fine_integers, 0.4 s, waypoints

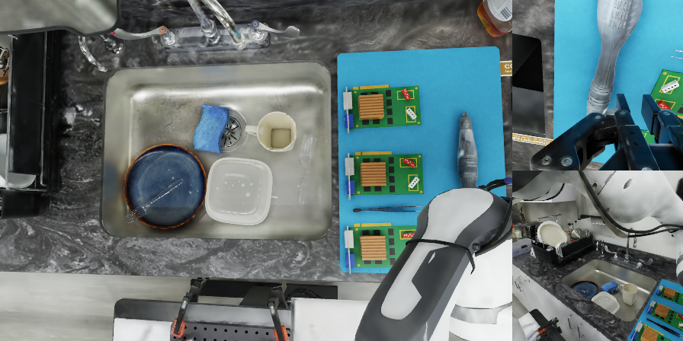R 453 -471 108, 34 -1 -94, -18 98 -8, 20. Camera 444 -185 865, 8 13 -99, 2 -99 -13
45291,-47105,10837,-2738,27785,-620,2004

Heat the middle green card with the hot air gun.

46939,-49631,9668,-535,27150,59,1987
